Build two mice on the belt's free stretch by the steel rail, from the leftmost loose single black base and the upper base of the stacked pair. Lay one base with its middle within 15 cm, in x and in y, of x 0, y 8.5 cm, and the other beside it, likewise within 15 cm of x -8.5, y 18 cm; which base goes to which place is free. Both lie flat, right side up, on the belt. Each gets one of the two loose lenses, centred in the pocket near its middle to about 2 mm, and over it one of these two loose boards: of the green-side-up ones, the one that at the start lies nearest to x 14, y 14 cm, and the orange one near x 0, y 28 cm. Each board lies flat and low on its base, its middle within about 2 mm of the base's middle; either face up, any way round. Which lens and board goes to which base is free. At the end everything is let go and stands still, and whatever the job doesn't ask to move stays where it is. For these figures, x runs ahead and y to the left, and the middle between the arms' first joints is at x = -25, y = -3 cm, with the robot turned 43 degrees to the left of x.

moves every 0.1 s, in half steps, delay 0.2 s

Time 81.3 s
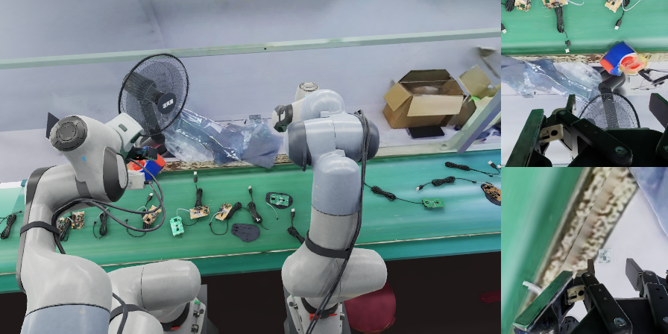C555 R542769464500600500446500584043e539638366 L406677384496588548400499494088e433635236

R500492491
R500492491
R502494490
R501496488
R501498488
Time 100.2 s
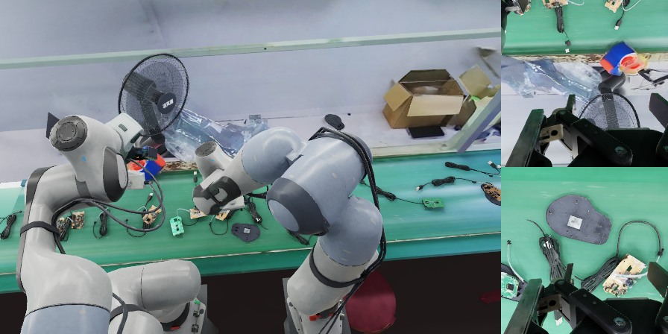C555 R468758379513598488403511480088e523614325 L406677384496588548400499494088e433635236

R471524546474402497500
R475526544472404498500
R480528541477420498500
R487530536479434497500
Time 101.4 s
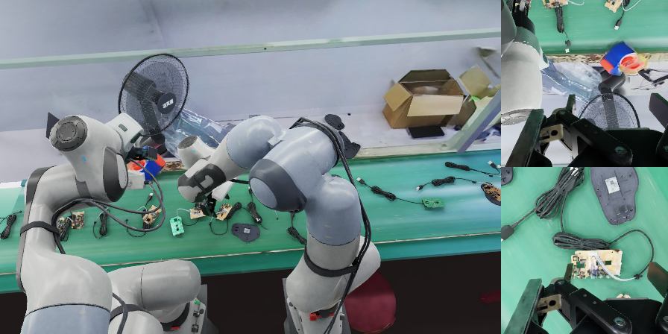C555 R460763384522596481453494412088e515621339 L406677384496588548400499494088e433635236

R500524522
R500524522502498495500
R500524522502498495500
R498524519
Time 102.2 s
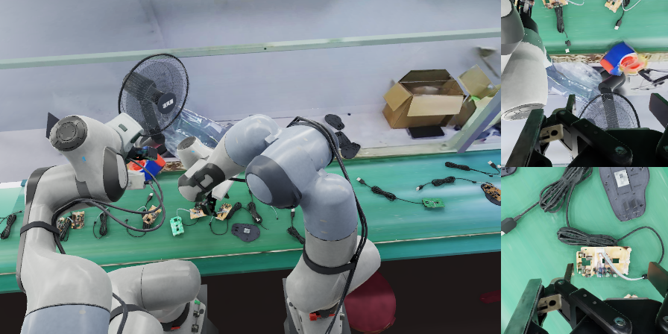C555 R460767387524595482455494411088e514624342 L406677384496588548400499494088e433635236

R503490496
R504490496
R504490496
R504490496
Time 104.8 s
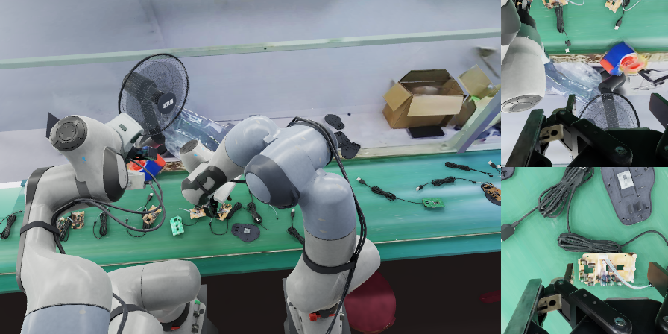C555 R462770386524595483454496411088e513625343 L406677384496588548400499494088e433635236

R495532503
R495528503
R495526503
R495524503
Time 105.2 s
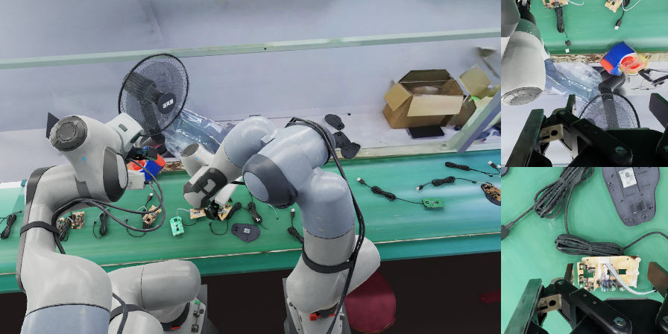C555 R463773386525595483454496411088e512626344 L406677384496588548400499494088e433635236

R493522504
R493520504
R493518504
R493518504
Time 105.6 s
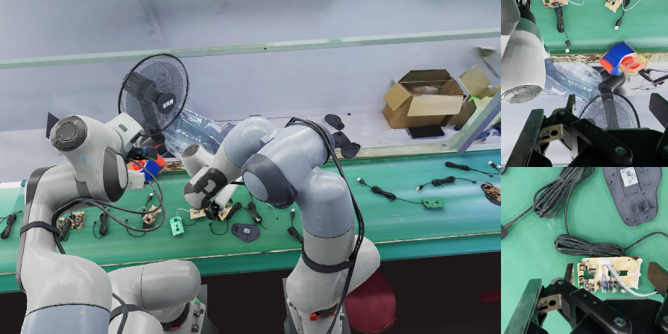C555 R463774386525595483454496411088e512626345 L406677384496588548400499494088e433635236

R493518504
R493516504
R494512505
R494506505
R495502507
R495498507
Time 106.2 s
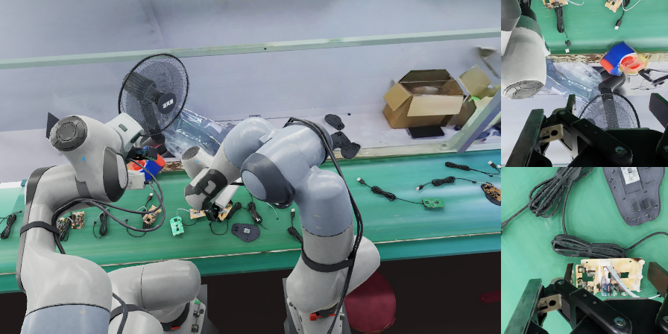C555 R463776385525595483454496411088e511627346 L406677384496588548400499494088e433635236

R497496504
hold
R504498498
R504498496
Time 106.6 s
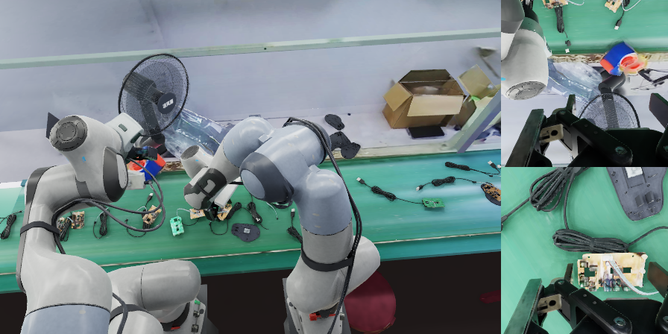C555 R462776386524596483454496411088e511628346 L406677384496588548400499494088e433635236

R504498496
R504498496
R503498496
R504498498
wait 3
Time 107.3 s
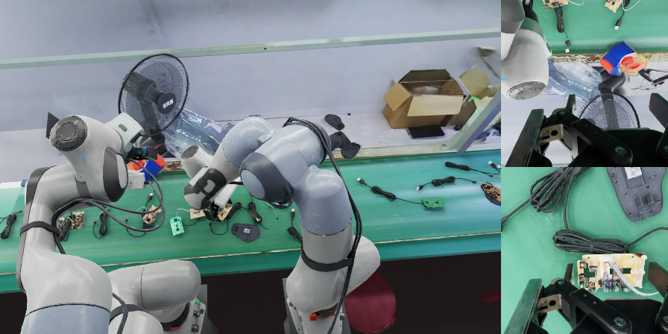C555 R462776386525595483454496411088e511628346 L406677384496588548400499494088e433635236

R500498500500500500460
R500498500500500500460
R500498500500500500460
R500498500500500500460
R500498500500500500460
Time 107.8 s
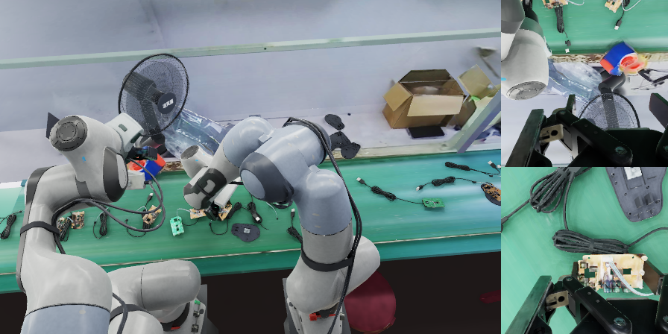C555 R462776386525595483454496411075e511628346 L406677384496588548400499494088e433635236

R500498500500500500460
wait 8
R496484502
R492468506
R494426501502498504490
R495388494503496505490
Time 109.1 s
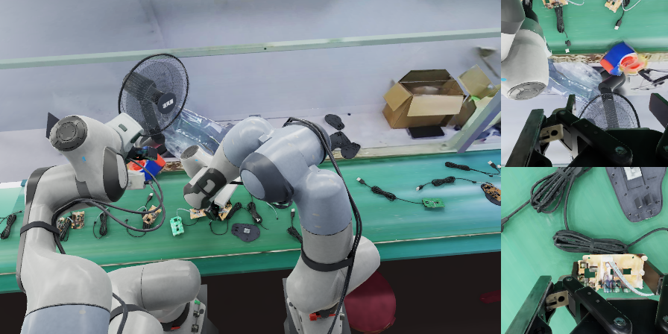C555 R462776386525595483454496411075e511627346 L406677384496588548400499494088e433635236

R537396453506478521490
R582416410510460538490
R628462376514446547490
R662496359521442547490
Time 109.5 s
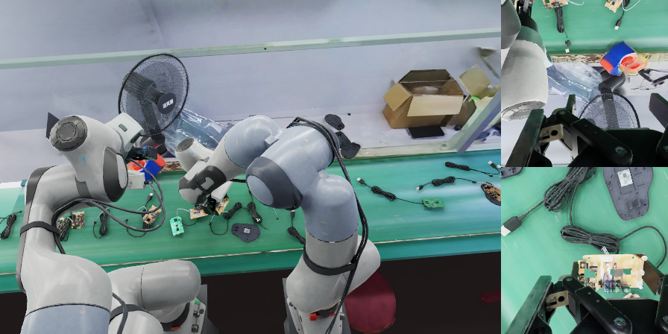C555 R460764386523596486459497409075e515622338 L406677384496588548400499494088e433635236

R645532383521458534490
R615554416520474522490
R565556456512488512490
R525556483506494508490
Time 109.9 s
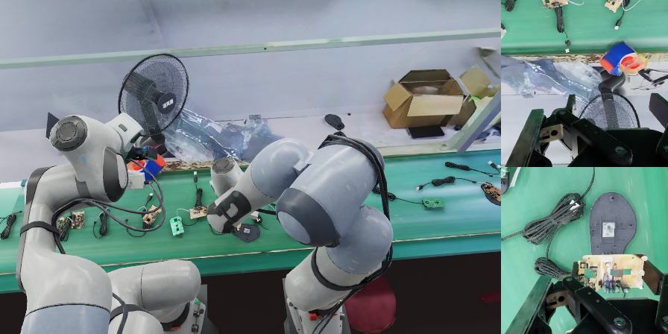C555 R478764369504600496484496401075e527611318 L406677384496588548400499494088e433635236

R503546501503496505490
R496540509
R496534509
R494526510
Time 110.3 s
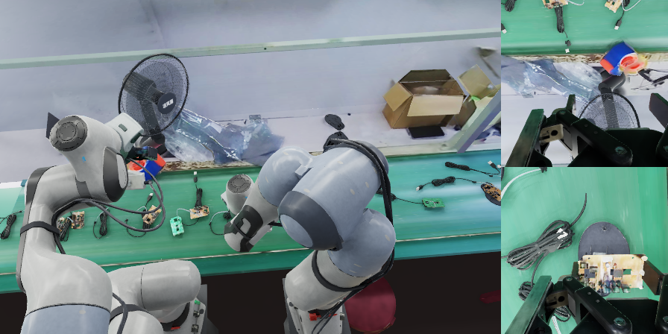C555 R484770364502600500488500401075e528611317 L406677384496588548400499494088e433635236

R492516511
R492510511
R492508511
R492506511
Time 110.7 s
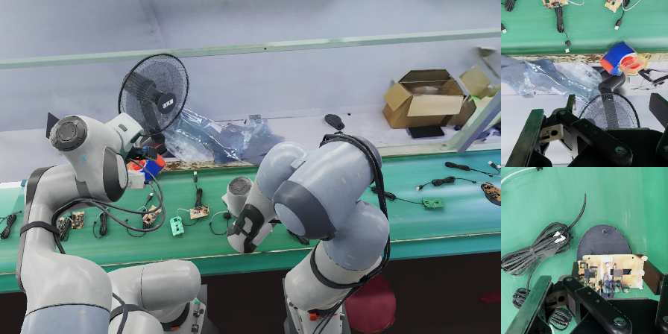C555 R484773364502600499489500401075e526612322 L406677384496588548400499494088e433635236

R494508510
R496508509
R498508505
R499506503
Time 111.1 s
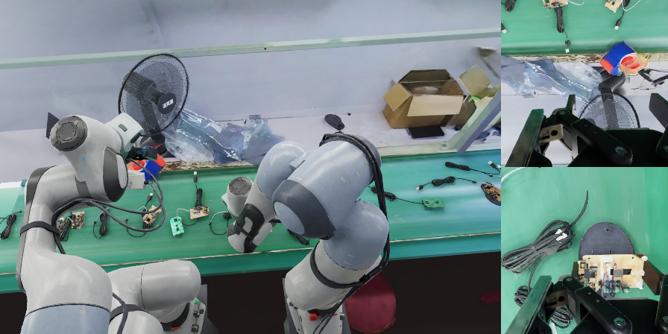C555 R484773365501600500488500401075e526613322 L406677384496588548400499494088e433635236

hold
hold
hold
R500496500
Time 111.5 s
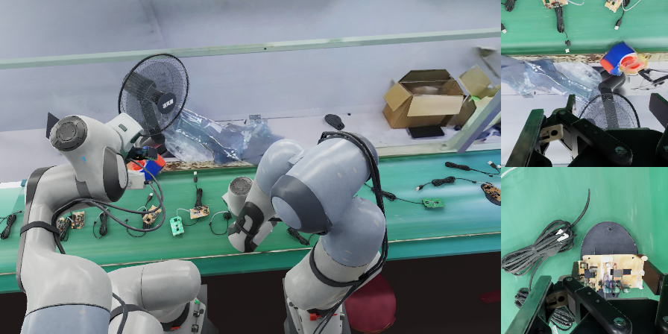C555 R483774365500600500487500401075e525613324 L406677384496588548400499494088e433635236

R500496500
R500496500
R502496499
R502496499
R502496499
R502496499
R502496499
R502496499
R502496499
R502496499
R502496499
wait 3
R503498496
R502500495
R504500494
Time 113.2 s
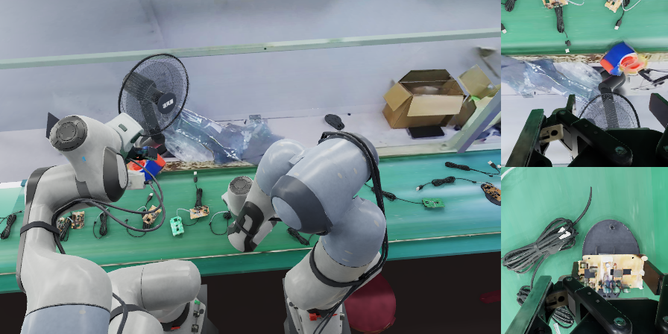C555 R483774366500600500487500401075e526613324 L406677384496588548400499494088e433635236

R502500495
R503500496
hold
hold
hold
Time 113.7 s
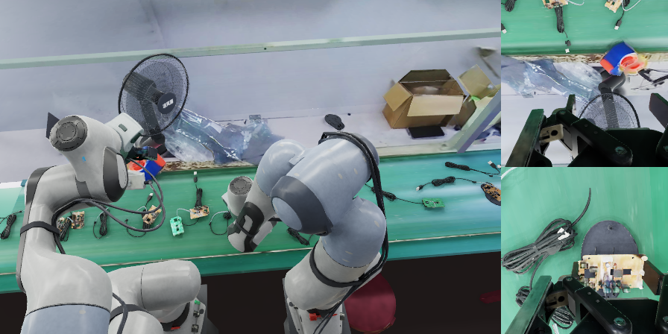C555 R483774365501600500488500401075e526613324 L406677384496588548400499494088e433635236

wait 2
R500504500
R500508500
R500512500
R500514500
R498516501499498503490
R498518501
R496518502
R496518504
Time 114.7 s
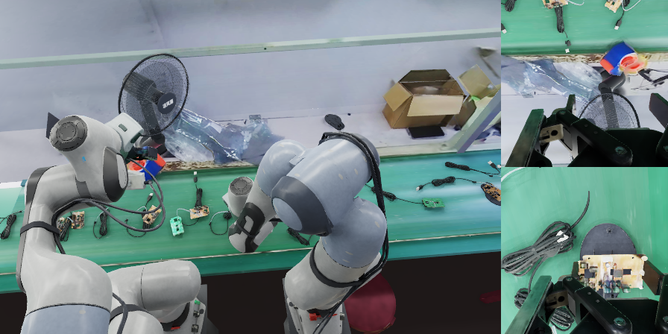C555 R484774365501600500488500401075e526613324 L406677384496588548400499494088e433635236

R496518504
R494518505
R496518504
R496518504
R495518503
R496514500
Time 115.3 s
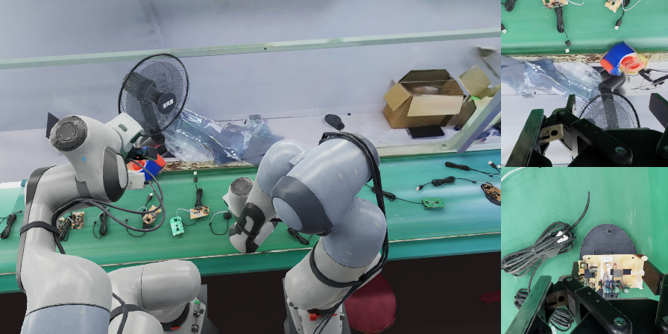C555 R484774365501600500489500401075e526613324 L406677384496588548400499494088e433635236

R496510500
R495504503
R494498505
R495494507
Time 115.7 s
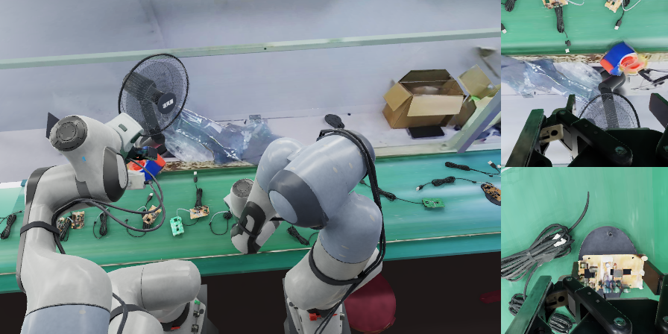C555 R484777364500600499489499401075e525614327 L406677384496588548400499494088e433635236

R495494507
R497496504
hold
R503500496
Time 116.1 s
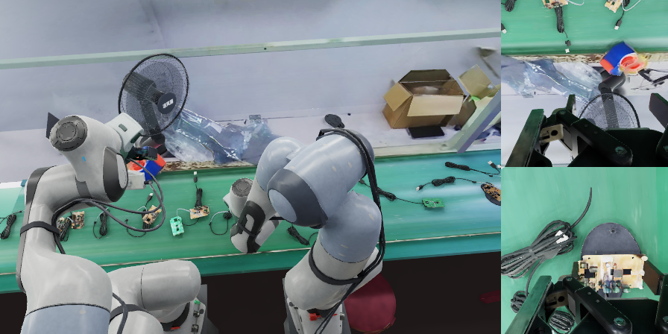C555 R483776365499600500489500401075e524614328 L406677384496588548400499494088e433635236

R503500496
R503500496
hold
hold
hold
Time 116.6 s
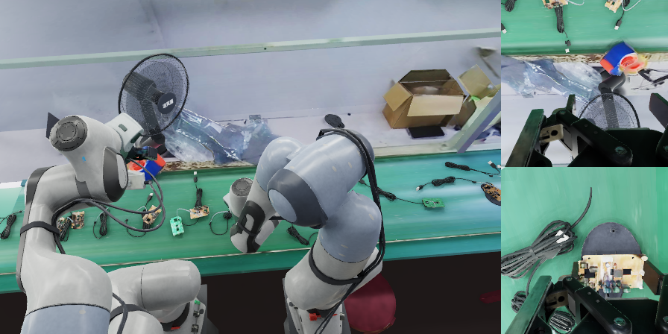C555 R483776365499600500488500401075e524614328 L406677384496588548400499494088e433635236

hold
hold
R500498500502500499514
R500498500502500499513
R500498500500500500513
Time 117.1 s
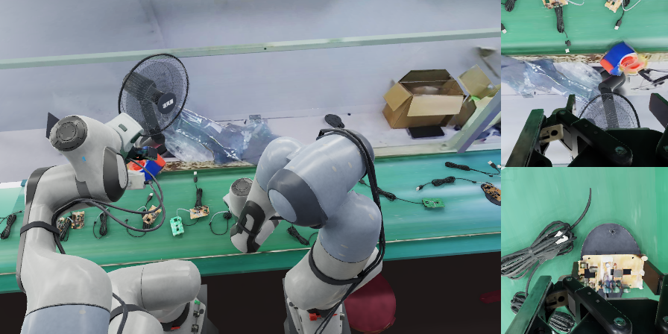C555 R483777365500600500489499401075e524614328 L406677384496588548400499494088e433635236

R501498502500500500509
hold
hold
hold
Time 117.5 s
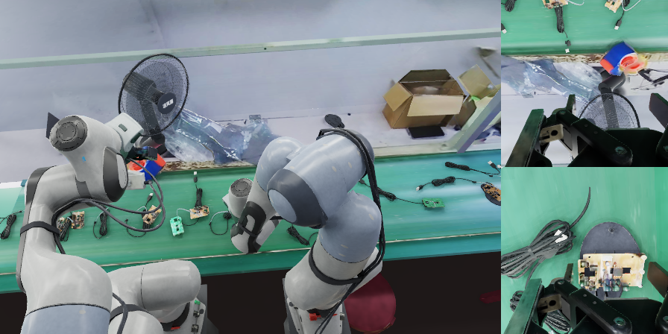C555 R483776365500600500488500401088e524614328 L406677384496588548400499494088e433635236

hold
hold
hold
hold
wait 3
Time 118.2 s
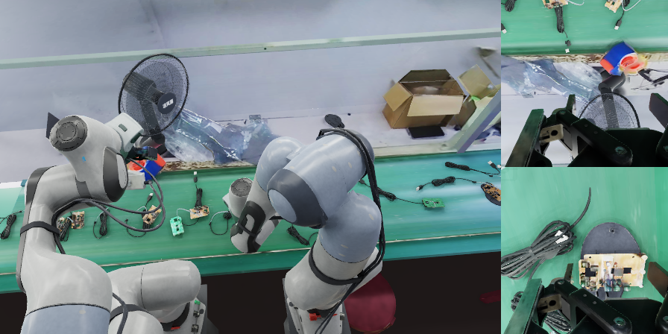C555 R483776365500600500488500401088e524614328 L406677384496588548400499494088e433635236

hold
R503482501
R503466501
R509422504
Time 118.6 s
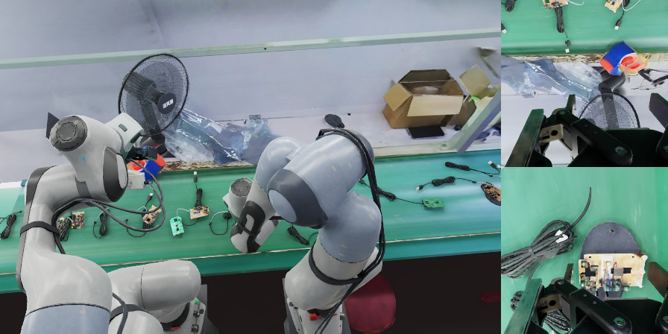C555 R483776365500600499488499401088e525614327 L406677384496588548400499494088e433635236

R516382510
R529366519
R540366527508500498500
R544394525508500498500
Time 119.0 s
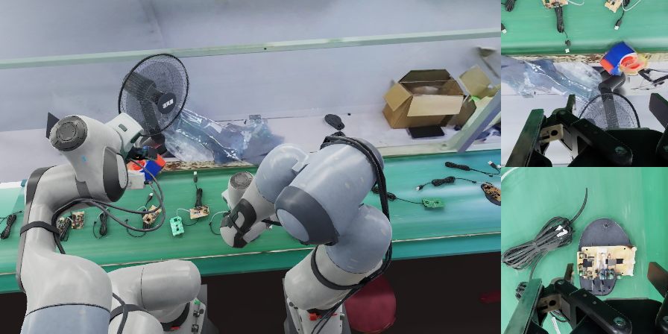C555 R483768365499600496489496401088e528611317 L406677384496588548400499494088e433635236

R543424519506502499500
R537458511
R530480507
R523492506
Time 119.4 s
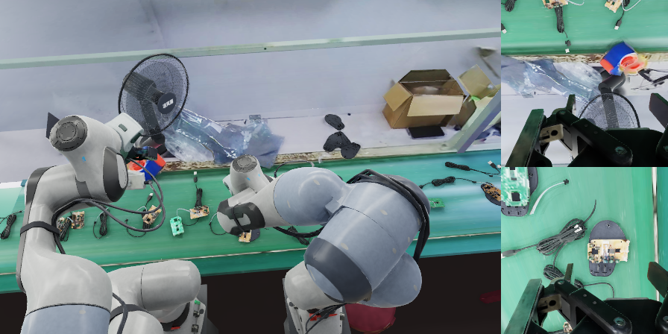C555 R487751369500600499489499401088e537609296 L406677384496588548400499494088e433635236

R519498506
R516500505
R513500505
R513500505
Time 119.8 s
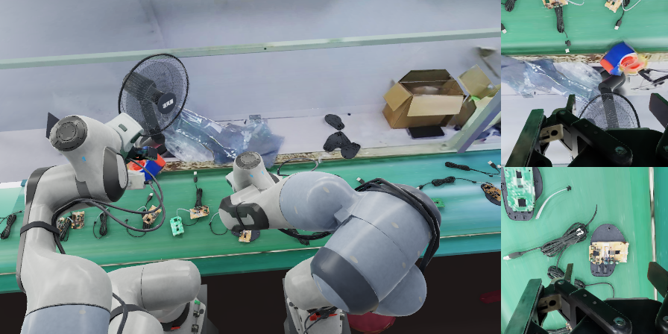C555 R488749369500600499489499401088e539610293 L406677384496588548400499494088e433635236

R513500505
R513500505
R512500505
R511502504
R509502504
R507502505
R504500504
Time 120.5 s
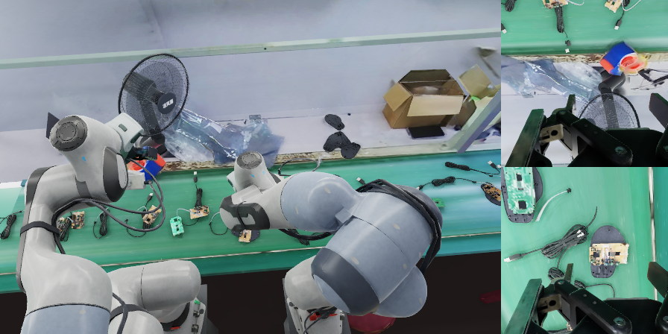C555 R489749369500600499488499401088e539610292 L406677384496588548400499494088e433635236

R502500504
hold
hold
hold
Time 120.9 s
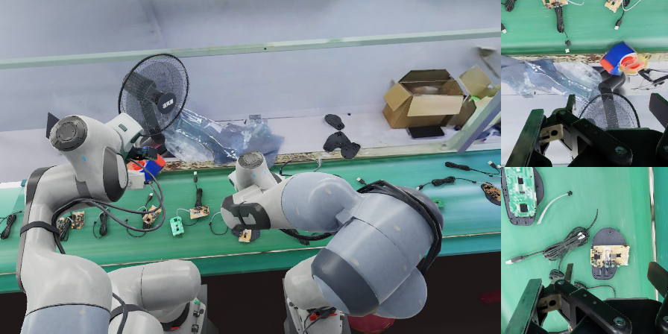C555 R490749369500600499488499401088e540610292 L406677384496588548400499494088e433635236

hold
hold
hold
hold
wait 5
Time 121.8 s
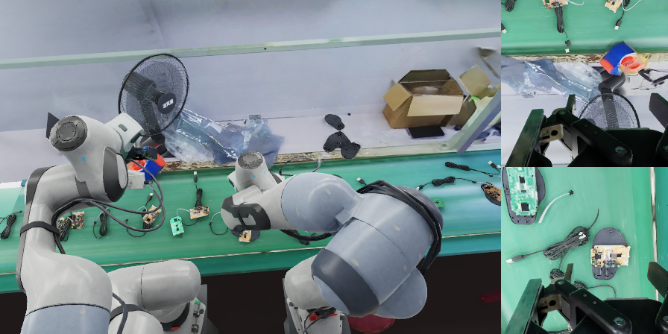C555 R490749369500600500489500401088e539610292 L406677384496588548400499494088e433635236

hold
hold
hold
hold
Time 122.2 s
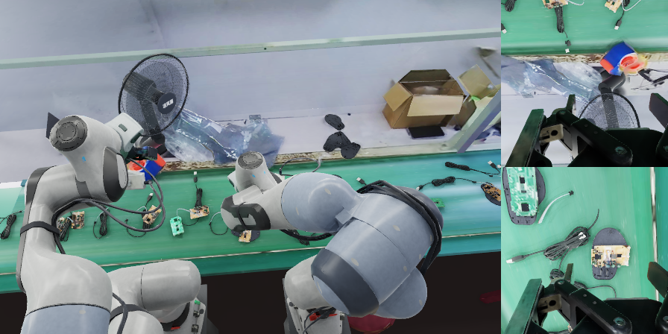C555 R490749369500600500489500401088e539610292 L406677384496588548400499494088e433635236

done
